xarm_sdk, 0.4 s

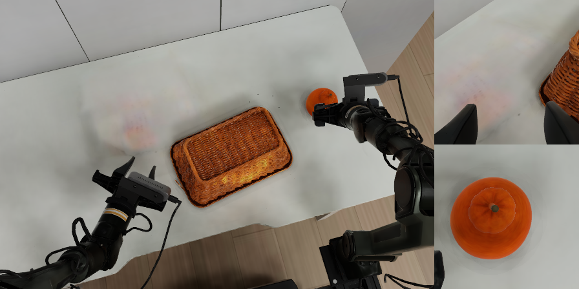R 331 -401 100, 53 -17 -83, -22 -97 5, 99. L 307 107 146, 77 -47 -43, -61 -75 -25, 44. Camera 23 12 1013, 31 -9 -95, -28 -96 0
right.set_servo_cartesian([330.8, -400.9, 100.3, 176.3, -33.6, -11.0])
right.set_gripper_position(847)
left.set_servo_cartesian([306.7, 106.7, 145.8, -149.6, -59.8, -65.7])
left.set_gripper_position(376)

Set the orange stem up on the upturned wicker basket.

right.set_servo_cartesian([338.4, -387.8, 107.3, 179.1, -32.5, -13.5])
right.set_gripper_position(850)
left.set_servo_cartesian([306.6, 111.0, 145.9, -150.5, -59.6, -64.3])
left.set_gripper_position(373)
